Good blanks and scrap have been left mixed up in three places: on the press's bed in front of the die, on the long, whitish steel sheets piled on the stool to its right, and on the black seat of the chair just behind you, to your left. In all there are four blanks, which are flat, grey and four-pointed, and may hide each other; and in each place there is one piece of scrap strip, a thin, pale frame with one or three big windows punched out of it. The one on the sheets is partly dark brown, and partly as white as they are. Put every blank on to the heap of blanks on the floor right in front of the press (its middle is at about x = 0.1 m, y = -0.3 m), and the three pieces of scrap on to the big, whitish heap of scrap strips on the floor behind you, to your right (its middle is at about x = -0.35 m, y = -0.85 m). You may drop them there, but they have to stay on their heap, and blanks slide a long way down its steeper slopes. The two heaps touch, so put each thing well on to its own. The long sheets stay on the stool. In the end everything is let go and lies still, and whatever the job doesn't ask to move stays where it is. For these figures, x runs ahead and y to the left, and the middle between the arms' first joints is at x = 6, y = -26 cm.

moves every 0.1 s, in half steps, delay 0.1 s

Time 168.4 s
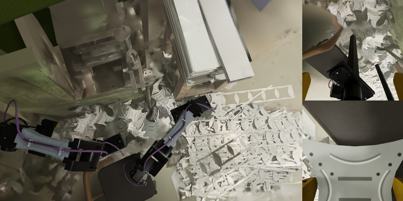C578 R493840209502599483403506524083 L391722253499600499524502597093

R465414480467488513490
R472412500470488510490
R462418481472490513490
R460418482472490513490
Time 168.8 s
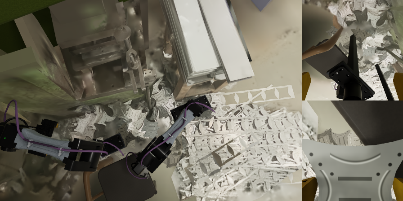C578 R497837220504598483403508522083 L391722253499600499524502597093

R464416488470488512490
R472412506472488511490
R463420490472490513490
R461422489472490513490
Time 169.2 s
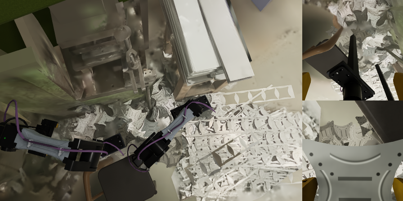C578 R500833230507598482403511521083 L391722253499600499524502597093

R464420494471488514490
R469414514473490513490
R461424496473490513490
R458434499473490513490
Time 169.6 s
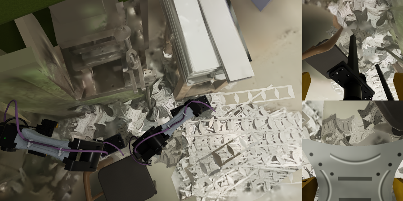C578 R502828239509598481403512521083 L391722253499600499524502597093

R459440506473488513490
R464440527474488511490
R461446511476490512490
R454470503476488512490
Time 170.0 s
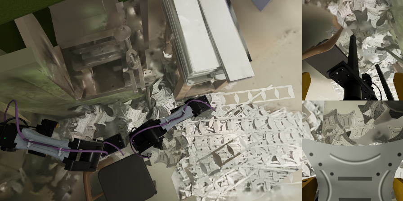C578 R503826249510597479403514521083 L391722253499600499524502597093

R442492499474486511490
R440512511472486511490
R445536520476490508490
R457548518478488507490
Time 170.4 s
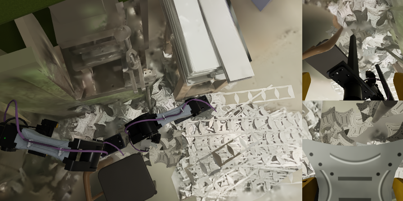C578 R499827254510597476403515519083 L391722253499600499524502597093

R458552507478486507490
R456526492477488508490
R454528491477490510490
R459536495477490508490
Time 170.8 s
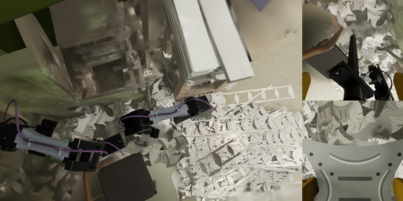C578 R498840261513595474403518517083 L391722253499600499524502597093

R463554503477492508490
R470532499480492507490
R473532498482492508490
R467536496481490510490
